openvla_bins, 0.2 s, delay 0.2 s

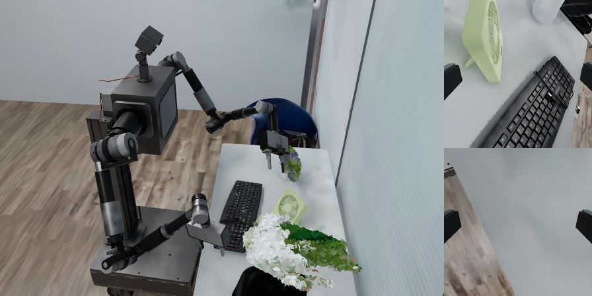R -37 391 1525, 14 74 66, 89 20 -41, 82. L 245 90 1780, 2 93 -37, -76 -22 -61, 82. Base. Camera 1285, 0 -83 -56

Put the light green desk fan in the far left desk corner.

128 128 128 128 128 128 255 135 143 135 123 128 124 255 128 128 128
